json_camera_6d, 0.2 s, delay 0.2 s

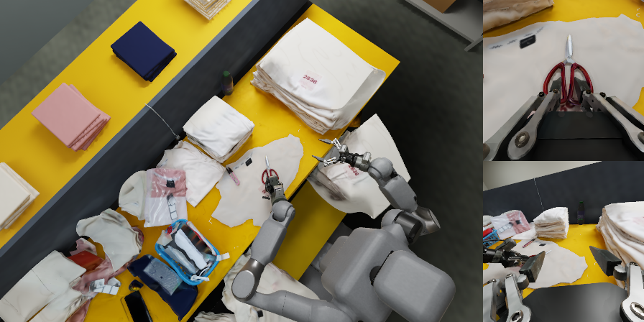R 365 -64 1277, -87 -33 36, 42 -89 20, 88. L 154 83 1422, -13 -49 86, 98 -19 3, 25. Camera 1428, 0 -20 -98
{"right": {"position": [0.365, -0.064, 1.277], "rotation": [-0.254, -0.328, -0.910, 0.418, -0.885, 0.203], "gripper": 0.088}, "left": {"position": [0.154, 0.083, 1.422], "rotation": [-0.147, -0.849, -0.507, 0.981, -0.190, 0.034], "gripper": 0.025}}

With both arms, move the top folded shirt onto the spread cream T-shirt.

{"right": {"position": [0.365, -0.064, 1.277], "rotation": [-0.254, -0.328, -0.910, 0.418, -0.885, 0.203], "gripper": 0.088}, "left": {"position": [0.149, 0.082, 1.376], "rotation": [-0.148, -0.851, -0.504, 0.981, -0.190, 0.033], "gripper": 0.000}}
